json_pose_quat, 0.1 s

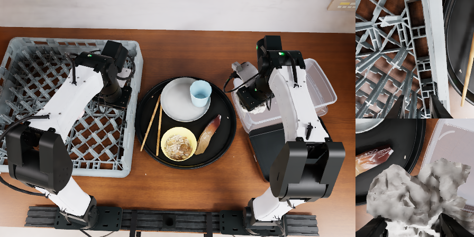R 340 -231 172, 13 8 -99, 55 -84 1, 46. L 333 178 147, 11 4 -99, -18 -98 -6, 24. Camera -47 -32 912, 40 2 -92, 3 -100 -1
{"right": {"position": [0.340, -0.231, 0.172], "rotation": [0.018, -0.955, -0.286, -0.072], "gripper": 0.046}, "left": {"position": [0.333, 0.178, 0.147], "rotation": [0.027, -0.994, 0.093, -0.050], "gripper": 0.024}}

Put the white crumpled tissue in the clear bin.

{"right": {"position": [0.362, -0.251, 0.185], "rotation": [0.034, -0.973, -0.204, -0.101], "gripper": 0.040}, "left": {"position": [0.335, 0.142, 0.145], "rotation": [0.039, -0.994, 0.094, -0.032], "gripper": 0.023}}
